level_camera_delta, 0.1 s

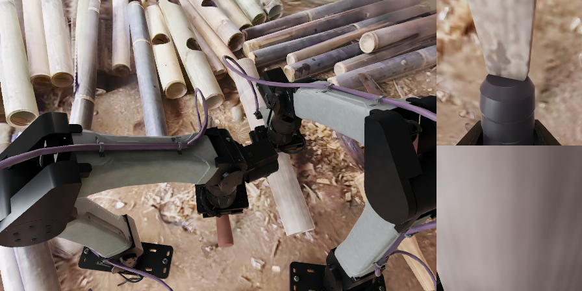R 143 644 385, -2 99 11, 97 -1 24, 68. L 11 629 221, 1 100 0, 99 -1 12, 29. Camera 705, 1 85 53, 100 -1 0

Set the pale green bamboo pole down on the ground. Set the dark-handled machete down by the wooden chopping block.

R499453497491501498459 L489434504499501502471
